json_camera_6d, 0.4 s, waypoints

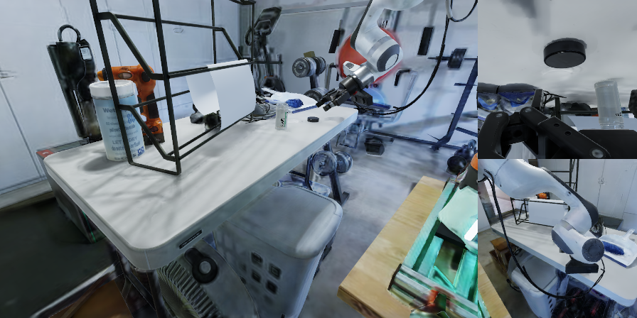R 343 -216 978, -78 58 23, 1 38 -93, 88. Camera 296, -2 -90 -43
{"arm": {"position": [0.343, -0.216, 0.978], "rotation": [0.624, 0.721, 0.301, 0.011, 0.377, -0.926], "gripper": 0.088}}

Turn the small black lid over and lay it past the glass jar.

{"arm": {"position": [0.347, -0.214, 1.004], "rotation": [0.542, 0.730, 0.416, 0.112, 0.429, -0.897], "gripper": 0.088}}
